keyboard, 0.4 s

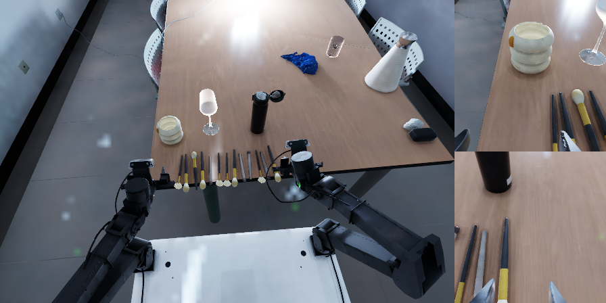R 223 740 480, -5 54 84, 100 -3 8, 38. L -271 716 420, -5 35 93, 100 0 5, 64. Camera 881, -1 82 57, 100 2 0

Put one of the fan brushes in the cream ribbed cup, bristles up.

R> a44 f25 w18 k16 l1 x20 L> d27 r3 w13 k10 e2 x15
